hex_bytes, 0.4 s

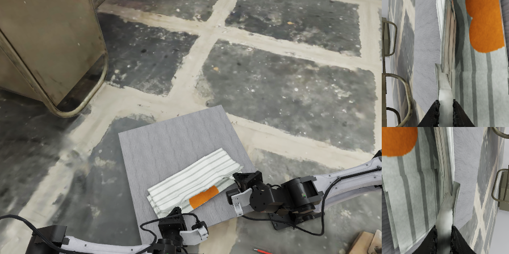R 156 789 318, -56 50 67, -23 -86 45, 11. L -43 779 199, 8 46 88, 19 87 -47, 12. Camera 939, 0 83 55, 100 0 0

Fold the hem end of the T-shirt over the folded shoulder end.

7F57838307FC8097FAFFF7E98D583C81A7E17D7FFF
